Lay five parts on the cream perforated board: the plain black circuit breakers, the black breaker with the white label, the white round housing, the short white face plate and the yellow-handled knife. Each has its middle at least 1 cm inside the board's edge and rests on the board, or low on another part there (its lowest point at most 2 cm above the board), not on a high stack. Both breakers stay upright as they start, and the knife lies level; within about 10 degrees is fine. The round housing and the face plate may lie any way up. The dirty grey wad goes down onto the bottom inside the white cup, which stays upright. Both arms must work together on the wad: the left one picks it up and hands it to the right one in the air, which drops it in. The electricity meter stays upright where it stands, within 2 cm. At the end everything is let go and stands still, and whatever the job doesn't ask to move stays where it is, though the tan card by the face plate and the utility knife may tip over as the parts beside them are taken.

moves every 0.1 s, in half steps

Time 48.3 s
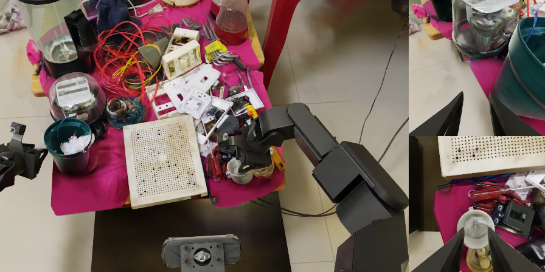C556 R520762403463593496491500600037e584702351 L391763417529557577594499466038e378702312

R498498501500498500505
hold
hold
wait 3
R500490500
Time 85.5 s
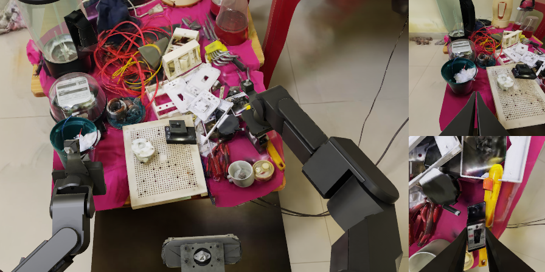C556 R533760429491598519589499546026e580701354 L433725388494541591600500506002e383720294

R491418508506498506490
R489420517509498506490
R498442516508500504490
R505464511505500504490e515478505
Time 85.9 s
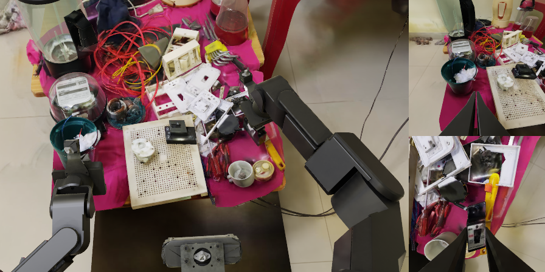C556 R531752429488597521588500547026e581699354 L433725388494541591600500506002e383720294

R505476508e512482504
R509474511
R504476509
R504478509
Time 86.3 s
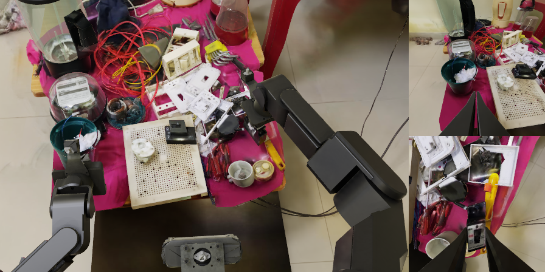C556 R532751429488597521588501547026e582698355 L433725388494541591600500506002e383720294

R503480508
R503488505
R500496500
hold
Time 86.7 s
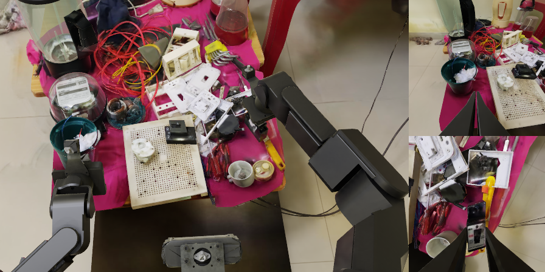C556 R532749430488597522588500547026e583696355 L433725388494541591600500506002e383720294

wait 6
R474478493500486500490
R449456484501472497490
R400440475505454497490
R360440465506440498490
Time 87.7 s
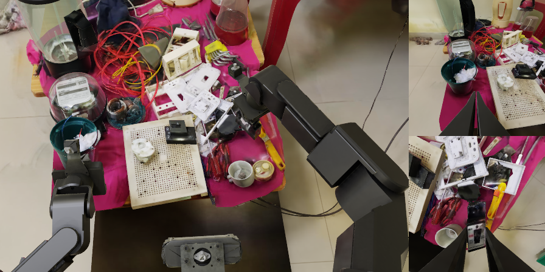C556 R523741427486597520576498565026e580693357 L433725388494541591600500506002e383720294

R328468453504436499490e424466541
R322490447503436498490e407468540
R348514451502436492490
R364528460501440494490
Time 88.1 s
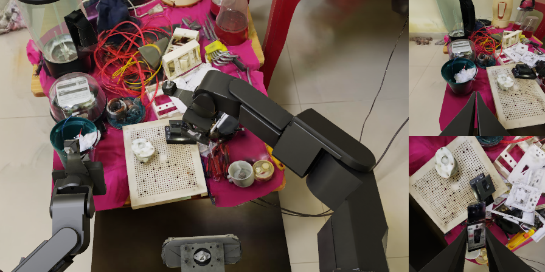C556 R489739416478597514537496593026e565688364 L433725388494541591600500506002e383720294

R415570479500452493490
R458600494500460493490
R498586504496486491490
R518558510496506491490
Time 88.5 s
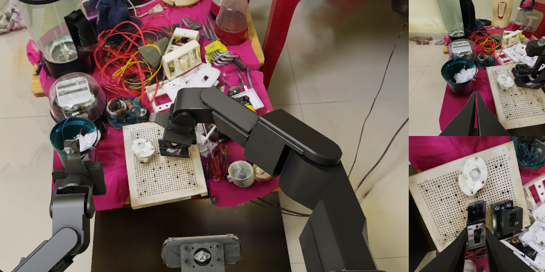C556 R479751413477597509513494599026e551688365 L433725388494541591600500506002e383720294

R509532503
R504524499
R503518501
R502516499
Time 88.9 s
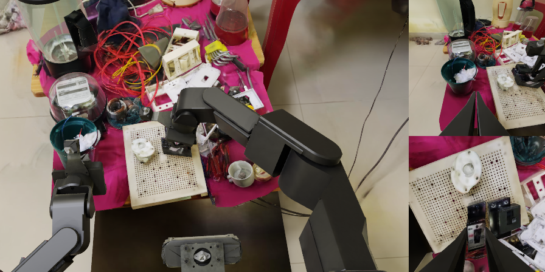C556 R480753415477597510515493599026e551688365 L433725388494541591600500506002e383720294

R499516496
R498514494
R498514494
R498514494
R497512495
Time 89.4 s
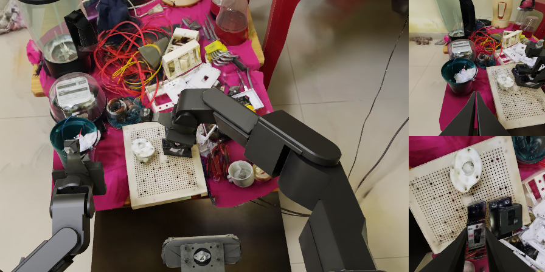C556 R480754415478597510515494599026e551688365 L433725388494541591600500506002e383720294

R498508497
hold
hold
hold
R500500500500500500517
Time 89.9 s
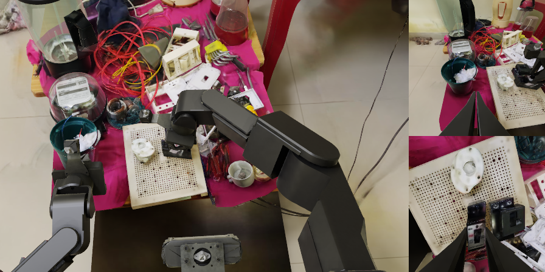C556 R480754414478597509515494599026e550689365 L433725388494541591600500506002e383720294

R500500500500500500517
R500500500500500500515
hold
hold
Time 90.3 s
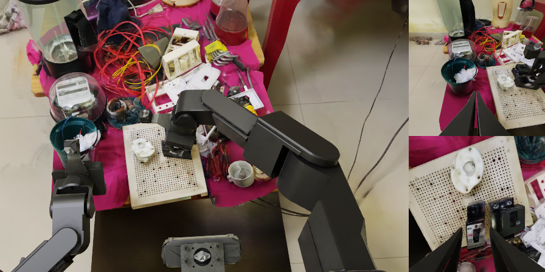C556 R480754414478597509515494599041e550689365 L433725388494541591600500506002e383720294

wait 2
R502486499
R503472498
R507446503495516515500
R512424507493532526500
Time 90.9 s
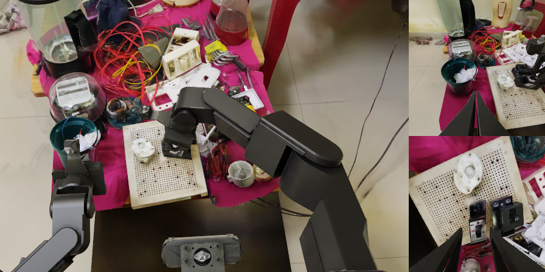C556 R480749414476597508524497597041e554690365 L433725388494541591600500506002e383720294

R539442520491546534500
R551476516489550541500
R568506515486552540500
R576506522485554539500
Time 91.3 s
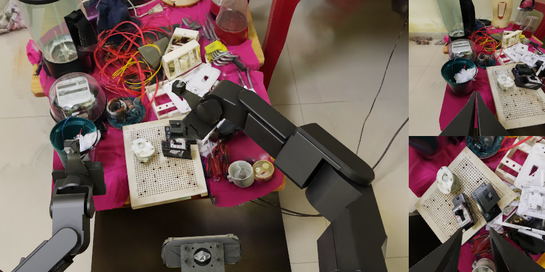C556 R491746419456589514557516581041e569697359 L433725388494541591600500506002e383720294

R579496529488554539500
R576492532490554540500
R579496529488554539500
R578500528488554539500
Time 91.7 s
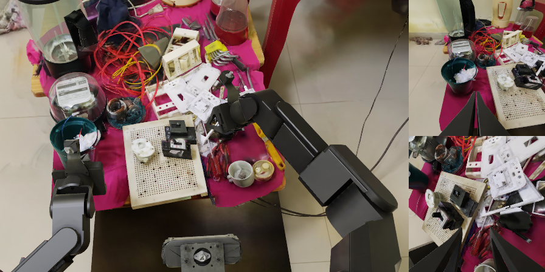C556 R506747426441576528576541550041e581706350 L433725388494541591600500506002e383720294

R581498533488554539500e535552448
R580496531488554539500
R581496533489556541500
R583496532489554538500
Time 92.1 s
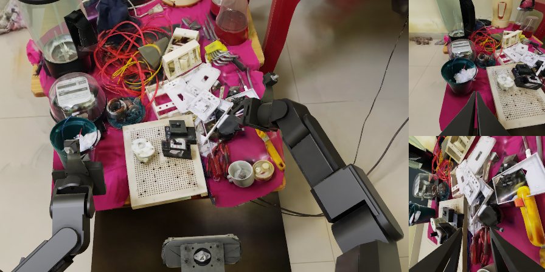C556 R521748433437563546575565513041e585716341 L433725388494541591600500506002e383720294

R587494534488556537500
R585494535489556538500
R580496534490556540500
R576502532488556539500
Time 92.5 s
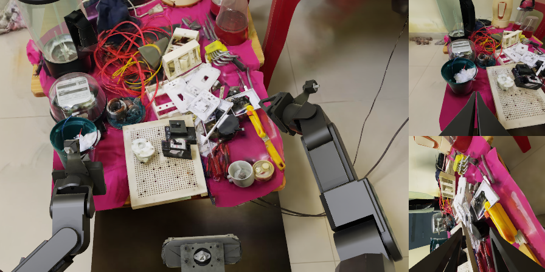C556 R539748440446552566554582480041e585722335 L433725388494541591600500506002e383720294

R545522532486554540500
R527538537486554540500
R501552528486536530500e433528503
R490556521490520518500e446514509
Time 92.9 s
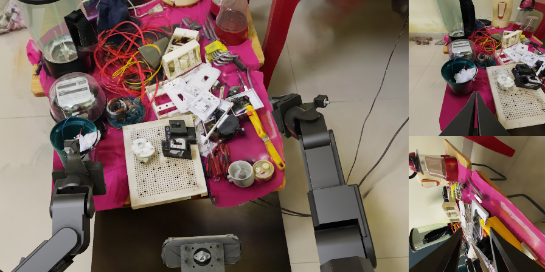C556 R543755447457547577527588462041e576727334 L433725388494541591600500506002e383720294

R494540516495510511500
R499528513496504505500
R505502516
R504488514
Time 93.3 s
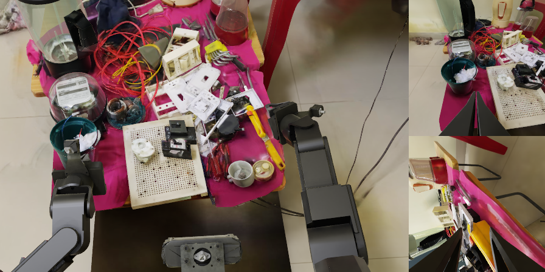C556 R542763447458548577524587458041e572728335 L433725388494541591600500506002e383720294

R499482510
R500484507
R500484507
R501484509
R500484507
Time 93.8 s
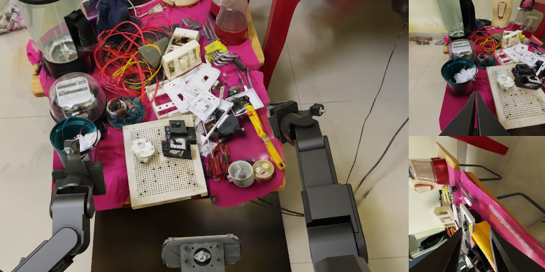C556 R543762448458548577523588458041e572728335 L433725388494541591600500506002e383720294

R499488506
R499494503
hold
hold
R492502513502500499490
